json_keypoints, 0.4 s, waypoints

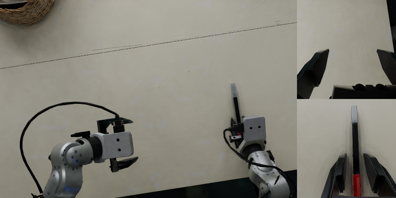R 309 -212 11, 69 2 -72, 2 -100 -1, 28. L 300 76 119, 1 -70 -71, -100 -3 1, 81. Camera 355 29 853, 5 -1 -100, -12 -99 0
{"right": {"points": [226.3, -214.5, 97.3, 309.0, -188.5, 11.0, 309.9, -236.4, 10.8]}, "left": {"points": [298.9, 160.2, 204.2, 249.5, 74.7, 119.5, 350.2, 77.3, 118.0]}}

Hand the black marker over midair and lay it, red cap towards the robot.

{"right": {"points": [226.7, -215.6, 97.3, 309.5, -188.8, 10.9, 310.3, -239.1, 10.7]}, "left": {"points": [299.1, 160.2, 204.1, 249.1, 74.7, 119.5, 350.6, 77.2, 117.9]}}
